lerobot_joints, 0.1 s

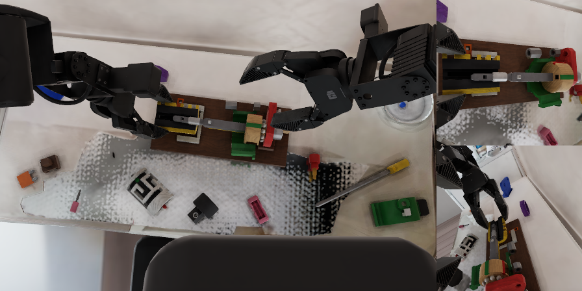R joints -124 -26 160 -108 164 30 12, 350 -6 187, -6 76 -64, -46 -59 -66, 92. L joints 76 128 32 -107 48 4 -21, 352 159 49, -1 -53 -85, -100 4 -1, 55. Camera 135 36 855, 21 2 -98, 9 -100 0
{"right_j1.pos": -123.7, "right_j2.pos": -26.1, "right_j3.pos": 160.2, "right_j4.pos": -108.2, "right_j5.pos": 164.1, "right_j6.pos": 29.5, "right_j7.pos": 12.2, "right_grip.pos": 85, "left_j1.pos": 75.7, "left_j2.pos": 128.4, "left_j3.pos": 32.0, "left_j4.pos": -107.4, "left_j5.pos": 48.5, "left_j6.pos": 3.9, "left_j7.pos": -20.9, "left_grip.pos": 51}

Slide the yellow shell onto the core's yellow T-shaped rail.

{"right_j1.pos": -123.7, "right_j2.pos": -26.1, "right_j3.pos": 160.2, "right_j4.pos": -108.2, "right_j5.pos": 164.1, "right_j6.pos": 29.5, "right_j7.pos": 12.2, "right_grip.pos": 84, "left_j1.pos": 75.9, "left_j2.pos": 129.0, "left_j3.pos": 32.3, "left_j4.pos": -106.7, "left_j5.pos": 49.3, "left_j6.pos": 3.6, "left_j7.pos": -22.6, "left_grip.pos": 13}
